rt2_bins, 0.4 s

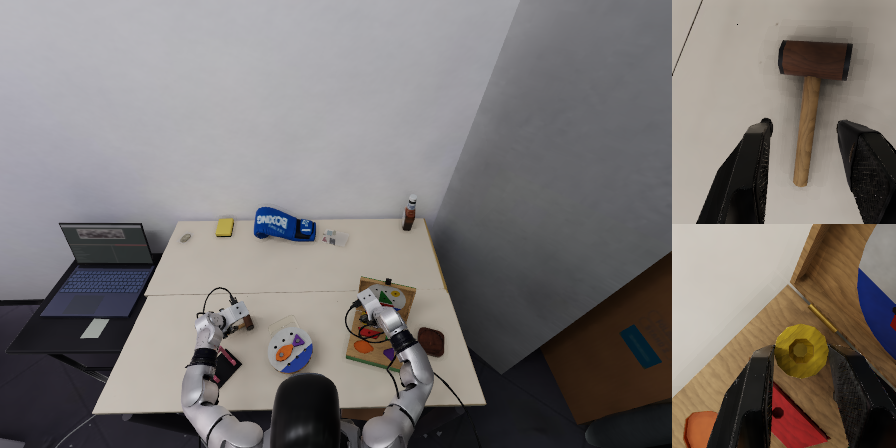R 385 -162 83, 46 25 -86, 50 -87 2, 30. L 377 296 74, 43 -12 -90, -79 -54 -30, 36. Camera -62 -44 1023, 69 -2 -73, -3 -100 0

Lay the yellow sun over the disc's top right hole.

0 123 161 140 129 129 158 255 128 128 128 128 128 128 142
